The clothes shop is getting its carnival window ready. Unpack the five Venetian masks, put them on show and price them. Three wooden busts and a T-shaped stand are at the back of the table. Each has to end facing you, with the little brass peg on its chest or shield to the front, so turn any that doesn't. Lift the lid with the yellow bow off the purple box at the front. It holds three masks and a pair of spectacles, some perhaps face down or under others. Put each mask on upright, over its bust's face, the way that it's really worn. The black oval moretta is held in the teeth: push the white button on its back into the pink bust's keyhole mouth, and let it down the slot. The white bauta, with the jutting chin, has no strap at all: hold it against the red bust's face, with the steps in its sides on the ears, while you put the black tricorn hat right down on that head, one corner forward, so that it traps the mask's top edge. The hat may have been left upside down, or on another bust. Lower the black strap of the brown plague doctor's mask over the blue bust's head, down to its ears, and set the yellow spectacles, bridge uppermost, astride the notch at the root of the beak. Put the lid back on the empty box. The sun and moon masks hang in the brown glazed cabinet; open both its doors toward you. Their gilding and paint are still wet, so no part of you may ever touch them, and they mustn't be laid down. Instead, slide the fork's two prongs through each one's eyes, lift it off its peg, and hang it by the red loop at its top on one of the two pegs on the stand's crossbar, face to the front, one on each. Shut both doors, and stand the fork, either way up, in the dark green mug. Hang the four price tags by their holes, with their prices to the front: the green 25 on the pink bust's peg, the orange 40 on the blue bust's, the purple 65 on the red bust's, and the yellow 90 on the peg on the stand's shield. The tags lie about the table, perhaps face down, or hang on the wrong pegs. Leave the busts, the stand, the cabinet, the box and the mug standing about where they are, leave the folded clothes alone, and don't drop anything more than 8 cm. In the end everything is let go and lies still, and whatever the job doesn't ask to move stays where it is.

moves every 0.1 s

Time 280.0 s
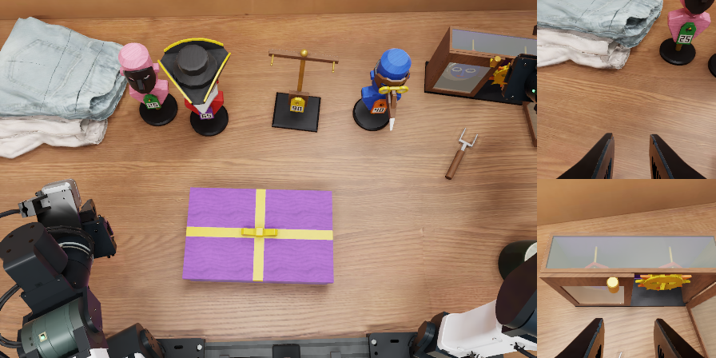C571 R613667359514564575598499483030 L429673301484557581598500520022

R487519507497505502500
R490520506496504502500
R494525507495503502500
R500527508495503502500
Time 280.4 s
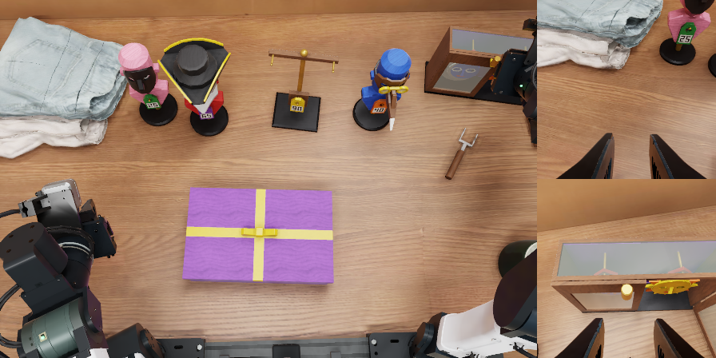C571 R610667362516563576598499480030 L429673301484557581598500520022

R501530510495503503500
R501529510495502503500
R500526510496502502500
R500522511497501502500
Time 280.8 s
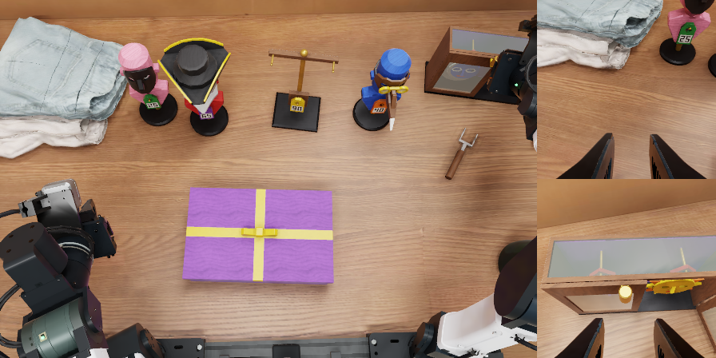C571 R610671364517564575598500479030 L429673301484557581598500520022

R500522511497501502500
R500522511496501502500
R500518509497501502500
R499514507497501501500
